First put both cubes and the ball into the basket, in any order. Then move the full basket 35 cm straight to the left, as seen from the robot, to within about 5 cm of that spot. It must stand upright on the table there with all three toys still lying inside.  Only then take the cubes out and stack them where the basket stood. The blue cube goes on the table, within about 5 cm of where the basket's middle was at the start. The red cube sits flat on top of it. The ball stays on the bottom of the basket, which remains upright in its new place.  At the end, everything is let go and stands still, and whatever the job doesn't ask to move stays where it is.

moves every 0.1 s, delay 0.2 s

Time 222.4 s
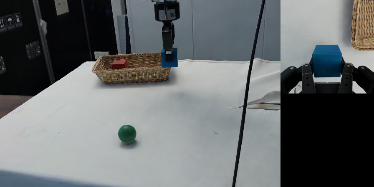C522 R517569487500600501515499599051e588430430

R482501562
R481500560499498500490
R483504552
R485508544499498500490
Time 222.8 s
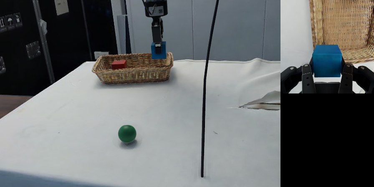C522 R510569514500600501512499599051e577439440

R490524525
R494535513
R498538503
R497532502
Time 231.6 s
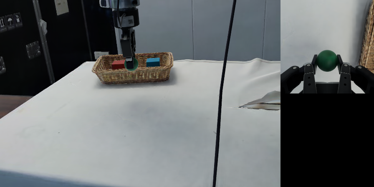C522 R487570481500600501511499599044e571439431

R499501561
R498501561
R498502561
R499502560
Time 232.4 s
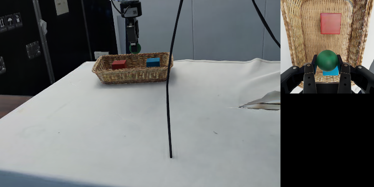C522 R490572531500600500511500599044e563455451

R497538502
R497531501
R497519501
R498515501
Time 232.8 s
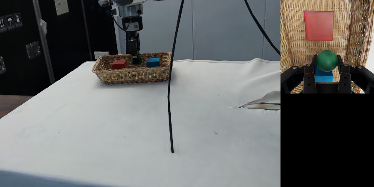C522 R489587535501600500510500599044e559464456

R498509501500500501516
R498505500500500501516
R498501500500500501516
R499502500499500500510
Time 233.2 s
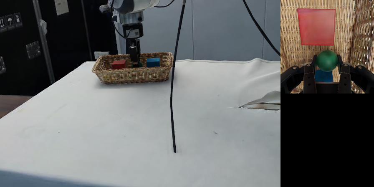C522 R489590535500600500510500599050e558466457

R499502500
R499502500
R499502500
R499502500
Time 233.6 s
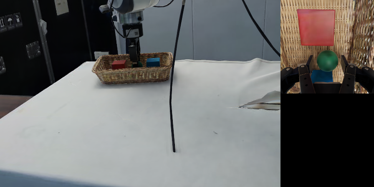C522 R489590535501600500510500599060e557467457

R499502500
R499502500
R499502500
R499502500
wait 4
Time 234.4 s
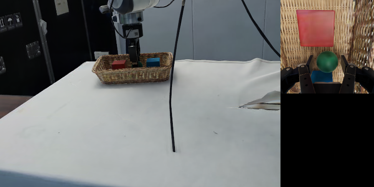C522 R489591535501600499510501599060e558466457

R500488500
R500476500
R501463498504500500490
R502459497508500499490
R500474484510501498493
R498488475509501498500
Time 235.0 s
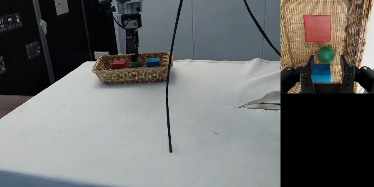C522 R488578536500600505510495599050e559460453

R497502461511500498500
R496504452513500499500
R495503447514500499500
R496502451513501499500
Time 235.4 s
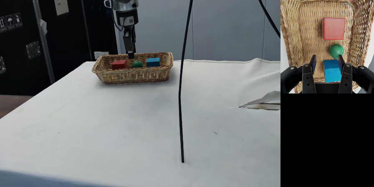C522 R485576521502598519510481598050e559452441

R499501469510501499500
R500500481507501499500
R502499495503501500500
R502499500
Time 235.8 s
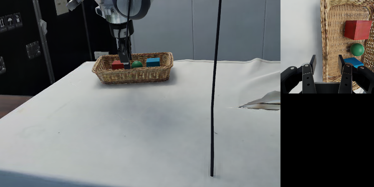C522 R483577504504594533510467594050e558448428

R502499502
hold
hold
hold
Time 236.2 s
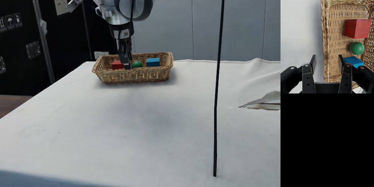C522 R483577505504594534511466593050e558448427

hold
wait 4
R502508501500497500500
R504517501500495500500
R504525505
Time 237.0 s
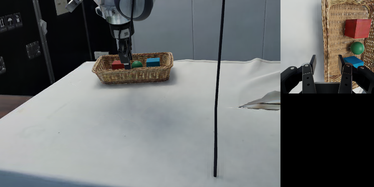C522 R484577505504594534510466594050e558448427

R501526508
R498520508500500500460
R497515506500500500460
R498508503500500500460
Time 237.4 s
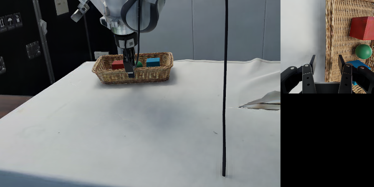C522 R485586506503594534506466594048e555452429

R498503501500500500463
R499500500500500500472
R499500500500500500481
R500501499499500500486
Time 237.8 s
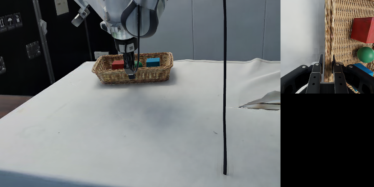C522 R485589508502594534506465594017e553454430

R500501499499500500486
R499493498499500500486
R499484496
R499478495
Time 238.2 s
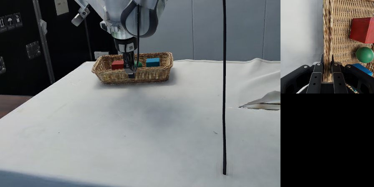C522 R485588508502594534506466594014e554454430

R500479496
R500490499
R500498501
hold
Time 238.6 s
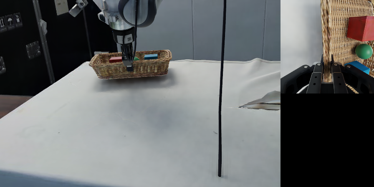C522 R484581506502594533506466594014e557450429

hold
R499499501
R499499501
hold
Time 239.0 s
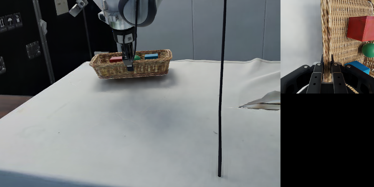C522 R485581506502594533506467594014e557450428

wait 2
R497499492
R494500483
R491500469
R491499463
R489498455
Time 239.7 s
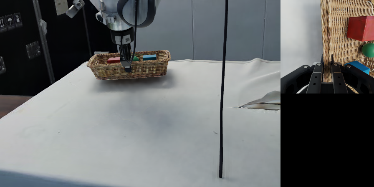C522 R482581499502594534506466594014e557449425

R487498451
R486499447
R486500447
R486499448
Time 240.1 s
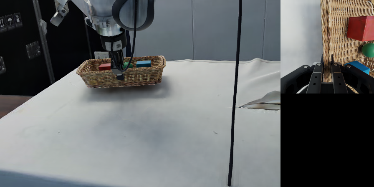C522 R476581481502594534506466594014e557448418

R485499448
R485499448
R485500449
R485501450
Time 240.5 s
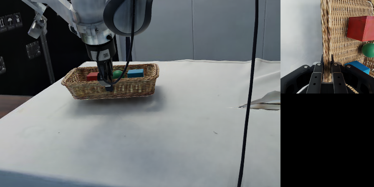C522 R468581456502594534506466594014e557448408

R485500452
R487500459
R489500465
R493502476
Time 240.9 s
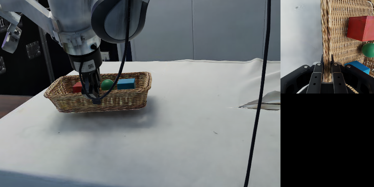C522 R462580435502594534506466594014e556450402

R495503481
R497507487
R497509490
R498512493
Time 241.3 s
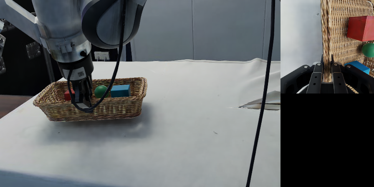C522 R459582426502594534506466594014e555452398

R498513495
R499513497
R500512499
R500509500500501500537
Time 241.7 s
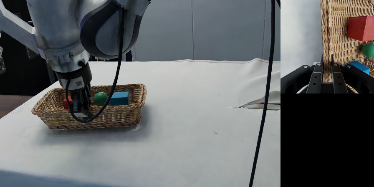C522 R458586425502594534506466594014e553455397

R501507500500501500537
R501504499499500499535
R500501499499500499527
R501501499499500500518
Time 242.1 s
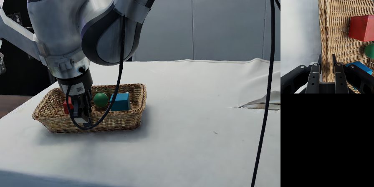C522 R458588425502594535507465593032e552456396

R501502499499500500509
R502502499
R502502499
R502501499
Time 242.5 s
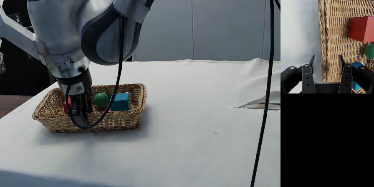C522 R458588425502594535507465594050e552456397

R501501499
R501501499
R502502499
R502502499
R502502499
R501501499
R501501498
R501501499
hold
hold
R501501499
R501501498
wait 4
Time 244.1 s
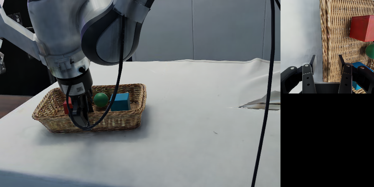C522 R459589424502594534507466594050e552456397

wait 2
R500488496
R499476492
R501465489497500499520
R503465490494500499520
R510480505492501500518
R516492518493501500509
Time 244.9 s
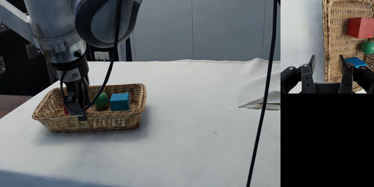C522 R458578420502595531507469595057e556451398

R526504535490501501500
R531505542487500501500
R534503547486500502500
R531503543487501501500
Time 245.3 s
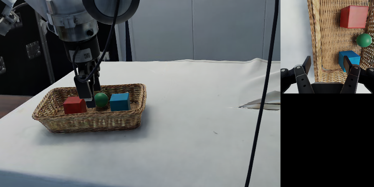C522 R468575432502599515508485598071e563443408

R521503525490500501500
R513503516493500500500
R504501504
hold
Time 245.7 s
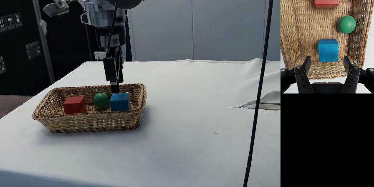C522 R478576446500600501509499600071e567439417

R500500497
hold
hold
hold
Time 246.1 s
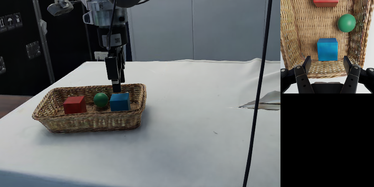C522 R479576446500600499509501600071e567439418

R498510501
R496519502
R495528502
R496529501
R498522500500500501460
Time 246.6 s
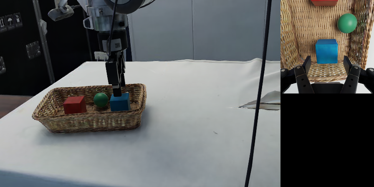C522 R478581447501600500509500600071e565441418

R498517499500500501460
R498508499500500501460
R498503500500500500460
R499500501500500500460
